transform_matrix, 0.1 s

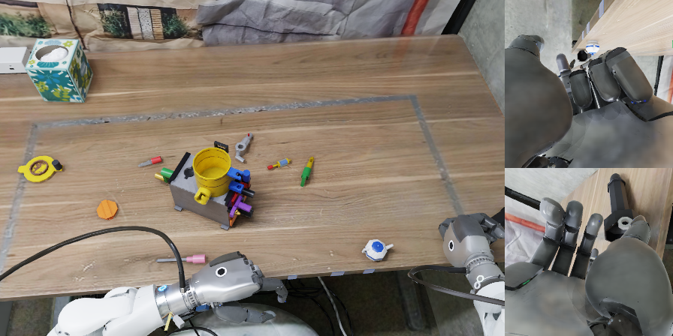R 360 -504 65, 30 -54 -78, 88 48 1, 72, tips -64 122 240, -63 212 239, -92 134 186, -105 129 163, -107 127 139. L 236 -73 65, -7 -63 -77, 70 -58 41, 22, tips -70 145 218, -69 178 218, -36 153 135, -15 153 131, 1 157 123. Camera 23 -17 876, 55 -3 -84, -5 -100 0
right matrix: -0.372 0.878 0.302 0.360 0.689 0.480 -0.543 -0.504 -0.622 0.006 -0.783 0.065; gripper: 0.072; thumb: -0.064 0.122 0.240; index: -0.063 0.212 0.239; middle: -0.092 0.134 0.186; ring: -0.105 0.129 0.163; little: -0.107 0.127 0.139
left matrix: 0.713 0.698 -0.071 0.236 0.510 -0.585 -0.631 -0.073 -0.481 0.414 -0.773 0.065; gripper: 0.022; thumb: -0.070 0.145 0.218; index: -0.069 0.178 0.218; middle: -0.036 0.153 0.135; ring: -0.015 0.153 0.131; little: 0.001 0.157 0.123

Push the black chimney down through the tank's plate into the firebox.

right matrix: -0.378 0.874 0.305 0.365 0.679 0.486 -0.550 -0.514 -0.629 -0.001 -0.778 0.054; ring: -0.105 0.129 0.162
left gripper: 0.023; index: -0.068 0.177 0.218
